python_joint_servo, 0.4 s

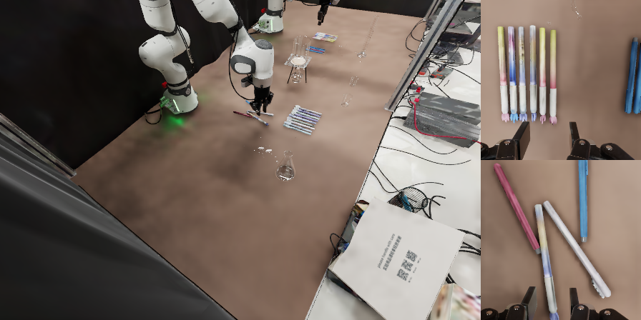R joints -6 12 20 -145 -7 154 -141, 434 -400 62, -2 0 -100, 33 95 -1, 36. L joints -6 -14 9 -164 6 150 -5, 355 545 121, 0 0 -100, 5 -100 0, 44. Camera 886 -1148 840, -38 45 -81, 82 56 -8
right.servo_j([-0.098, 0.206, 0.356, -2.529, -0.125, 2.688, -2.461])
right.gripper.move(0.036)
left.servo_j([-0.104, -0.243, 0.155, -2.863, 0.099, 2.626, -0.079])
left.gripper.move(0.044)

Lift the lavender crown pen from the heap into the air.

right.servo_j([-0.118, 0.239, 0.354, -2.593, -0.201, 2.796, -2.551])
right.gripper.move(0.037)
